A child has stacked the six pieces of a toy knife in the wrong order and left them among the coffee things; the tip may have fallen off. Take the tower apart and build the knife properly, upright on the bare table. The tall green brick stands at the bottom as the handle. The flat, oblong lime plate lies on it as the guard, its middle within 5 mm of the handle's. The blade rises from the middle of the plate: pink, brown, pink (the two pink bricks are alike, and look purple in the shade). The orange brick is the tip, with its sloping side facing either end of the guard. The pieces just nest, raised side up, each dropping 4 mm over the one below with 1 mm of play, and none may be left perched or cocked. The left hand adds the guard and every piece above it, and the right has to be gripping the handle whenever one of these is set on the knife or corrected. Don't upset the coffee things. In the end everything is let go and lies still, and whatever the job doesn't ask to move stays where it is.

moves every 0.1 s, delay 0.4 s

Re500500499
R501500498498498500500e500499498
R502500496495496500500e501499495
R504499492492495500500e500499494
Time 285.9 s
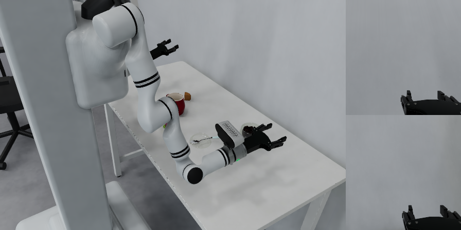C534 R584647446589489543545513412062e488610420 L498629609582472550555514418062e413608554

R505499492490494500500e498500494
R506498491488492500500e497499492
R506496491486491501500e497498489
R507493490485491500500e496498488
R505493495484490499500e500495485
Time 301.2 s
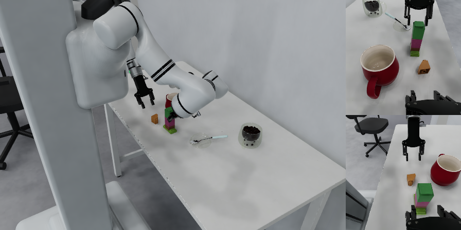C534 R498672503464577553583500555050e507596412 L467683546533582453418501442045e394588580

hold
L502498500
L502498500
hold
hold
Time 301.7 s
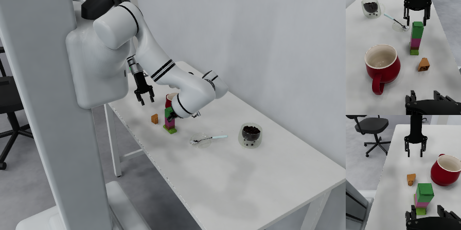C534 R497672503464577553583500556050e507596412 L467681549532582452417500445045e395587581

hold
R493508509
R487516517501499501500
R486520520
R489521518
R493516512
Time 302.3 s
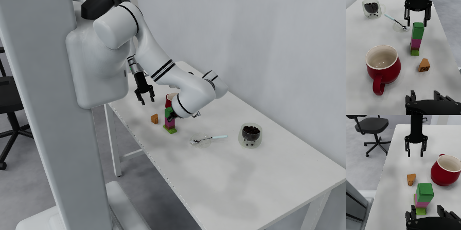C534 R497673503465577553583500556050e507597412 L467681548532582452417500444045e395587581

R497510507499501500500
R500505503
hold
R501500500500500500468
R501500500500500500468
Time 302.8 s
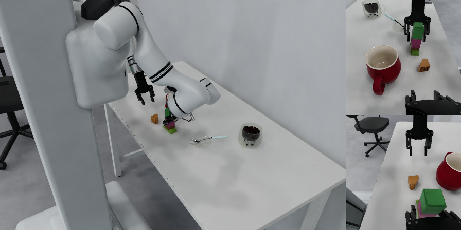C534 R492682510463576553582500557050e504601420 L467681549532582452417500444045e395587581

R500500500500500500480
R500500500500500500488
R500500500500500500488
R500500500500500500488
hold
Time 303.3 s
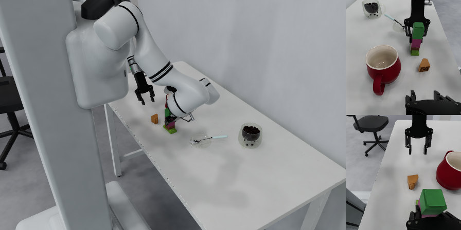C534 R492683511464577553583500556031e504601421 L467681549532582452417500444045e395587581

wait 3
R501496499
R501493499
R503490500
R504488501
R507492505500502500490
R510498507500503500490
R517502512500507500490
R521502517501510500490
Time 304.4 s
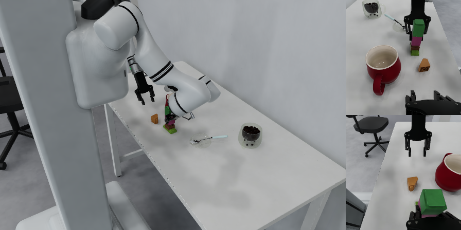C534 R493680511464577553583501556031e505601420 L467681549532582452417500444045e395587581

R524502518501513499490
R525503517500515500490
R524503517500515500490
R523503517500515500490
R523502518501516499490
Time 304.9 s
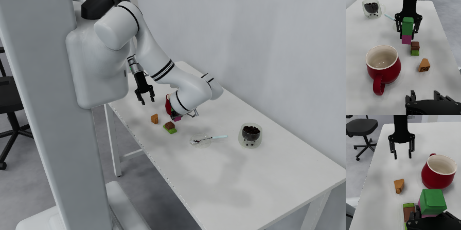C534 R501679516470577557589501545031e506601422 L467681549532582452417500444045e395587581

R524503518501516499490
R522504517500514499490
R523506516500514500490
R518505514501510499490
R512507510500506500490
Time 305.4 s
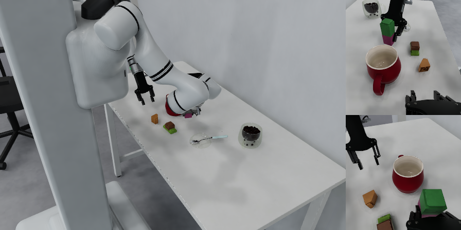C534 R513681525488577563598501518031e504602426 L467681549532582452417500444045e395587581

R508512508500505500490
R507515507500505500490
R504514503
R503510502
R502504501
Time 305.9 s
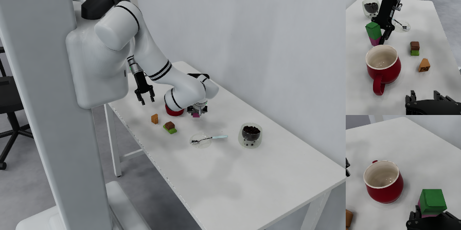C534 R522684530500577564600501499031e502604431 L467681549532582452417500444045e395587581

Re504498499
hold
hold
hold
hold
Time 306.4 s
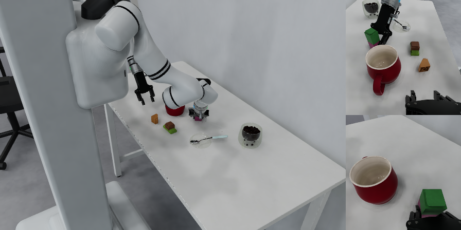C534 R525690531503577564600501495031e501605435 L467681549532582452417500444045e395587581

hold
R500500500500501499515
R500500500500501499515
R500501500500499499512
hold
hold
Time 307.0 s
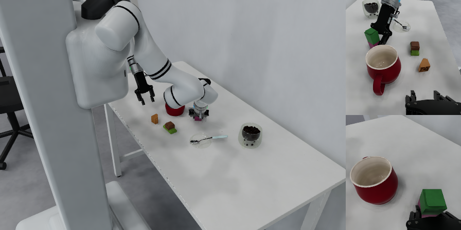C534 R525690531503577564600501495032e502604435 L467681549532582452417500444045e395587581

hold
hold
R500494494
R502489488
R505489483
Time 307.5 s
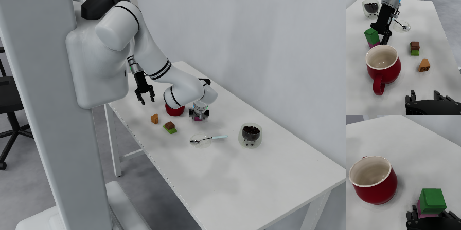C534 R525690531503577564600500495045e502604434 L467681549532582452417500444045e395587581

R504491482
R495485479498499499500
R489481473497496499500
R486486476497492499500
R486494480496491500500
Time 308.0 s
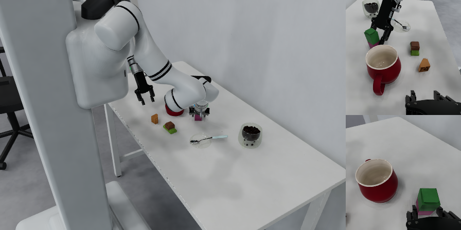C534 R525685528503576565600500495045e503604429 L467681549532582452417500444045e395587581

R477496483495485500500
R472496482494479499500
R475497485495481499500
R479498488495484500500
R474500484495481499500
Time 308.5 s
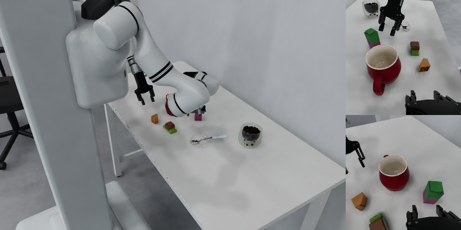C534 R517678519496579561600499508045e505601420 L467681549532582452417500444045e395587581

R468501481494477498500
R471502482495482498500
R477500487498488498500
R489501492499494499500
R498502495
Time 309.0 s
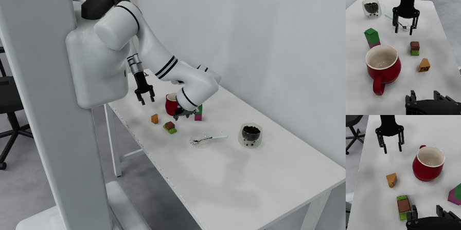C534 R505677512479584551592500538045e510596420 L467681549532582452417500444045e395587581

R501501498
hold
hold
R495508505
R490516510500499501500
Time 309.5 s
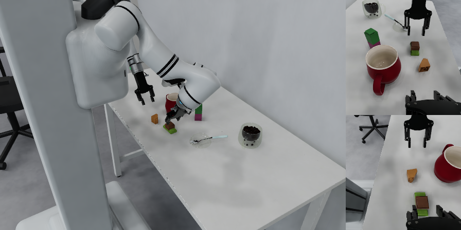C534 R495678507472586542583500555045e512595421 L467681549532582452417500444045e395587581

R489520513
R492519513
R496514508
R499509505500500499500
R500504503
R499501502
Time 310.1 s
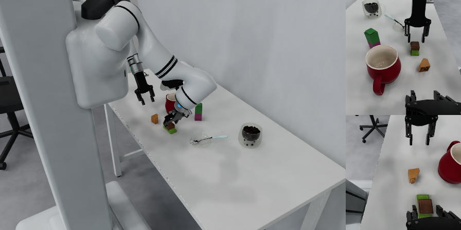C534 R493685509471586541583501556045e509597425 L467681549532582452417500444045e395587581

R500500501500500500473
R500500501500500500473
R500500501500500500483
R500500501500500500488
R500500500500500500488
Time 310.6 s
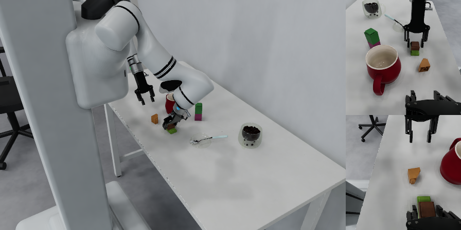C534 R492688511472587541583500556040e508599427 L467681549532582452417500444045e395587581

R500500500500500500488
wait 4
R501497500
R502493499
R503488498
R503485498
R504489491
R505494483500499499490
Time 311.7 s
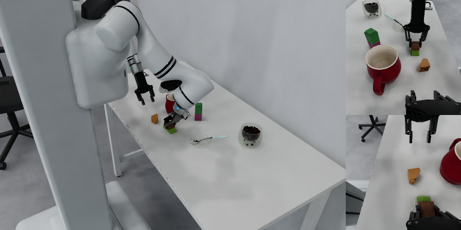C534 R492688511472587541583500556031e508599427 L467681549532582452417500444045e395587581

R506500477499498499490
R505501477
R505503474499498500490
R505504471499497500490
R504506474499498501490
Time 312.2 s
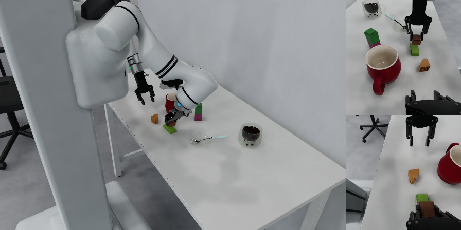C534 R494682507472587541582500557031e510596423 L467681549532582452417500444045e395587581

R501507480500498501490
R501513484
R502517486500499501490
R501516490
R500512496
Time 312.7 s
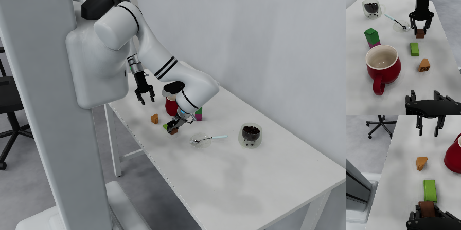C534 R495684496470587540579500561031e510595415 L467681549532582452417500444045e395587581

R499506500
R499502500
hold
hold
hold
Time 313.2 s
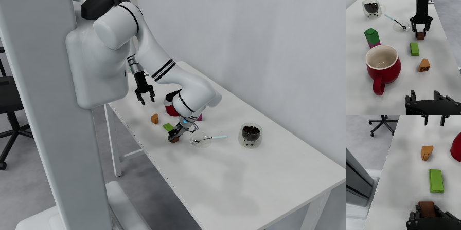C534 R496690491468587539578500562031e508596413 L467681549532582452417500444045e395587581

R500500500500500499515
R499500499500500499515
R500500499500500500512
R501501499
hold
hold
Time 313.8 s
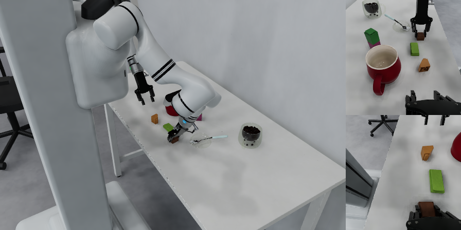C534 R496690491469586539578500562033e507597413 L467681549532582452417500444045e395587581

hold
R501491499
R503483498499500499500
R502480502
R499480506500499500500
R495482512502499501500
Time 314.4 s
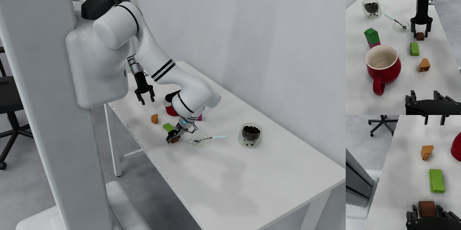C534 R496690491468586539578500562045e507596413 L467681549532582452417500444045e395587581

R492484516502499501500
R489488520503498502500
R488492524504498502500
R486495525504498503500
R485496527504498504500
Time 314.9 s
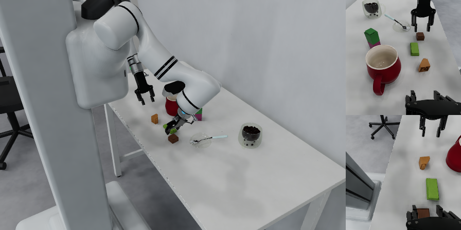C534 R495681494468586539578501562045e510593412 L467681549532582452417500444045e395587581

R486498527504498504500
R486499526504498503500
R484501530505498503500
R482502534505498504500
R486503529504499503500
